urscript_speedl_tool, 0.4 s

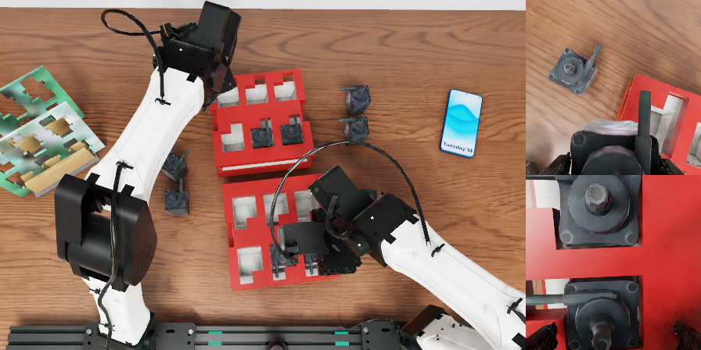R 107 809 136, -26 97 2, -10 -5 99, 62. L -115 722 428, -17 87 46, 91 -3 41, 41. Camera 903, 0 95 32, 100 0 0

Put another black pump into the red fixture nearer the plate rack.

speedl(in_tool([0.014, 0.014, -0.071, -0.06, 0.01, 0.09]), a=5) # right
rq_move(86) # right
speedl(in_tool([0.013, 0.110, -0.042, -0.12, 0.00, 0.19]), a=5) # left
rq_move(255) # left
